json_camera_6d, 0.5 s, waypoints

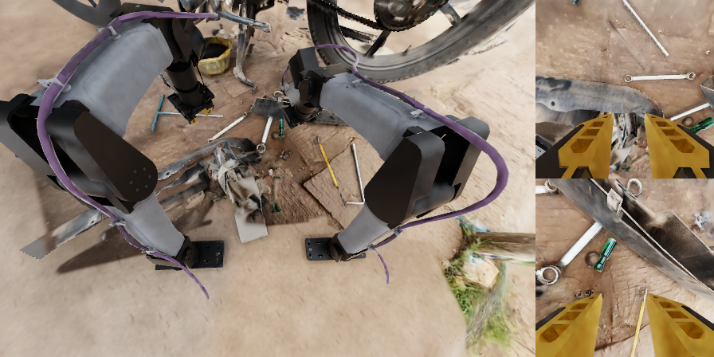R 110 -223 551, 2 -12 99, 87 -49 -8, 50. L -221 -203 487, -19 19 96, 71 -65 27, 35. Camera 589, 2 -33 -94
{"right": {"position": [0.110, -0.223, 0.551], "rotation": [-0.491, -0.865, -0.098, 0.871, -0.486, -0.077], "gripper": 0.050}, "left": {"position": [-0.221, -0.203, 0.487], "rotation": [-0.674, -0.739, 0.008, 0.713, -0.647, 0.269], "gripper": 0.035}}

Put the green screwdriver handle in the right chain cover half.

{"right": {"position": [0.058, -0.188, 0.587], "rotation": [0.007, -0.981, -0.192, 1.000, 0.005, 0.015], "gripper": 0.049}, "left": {"position": [-0.221, -0.204, 0.487], "rotation": [-0.675, -0.738, 0.008, 0.712, -0.648, 0.269], "gripper": 0.036}}
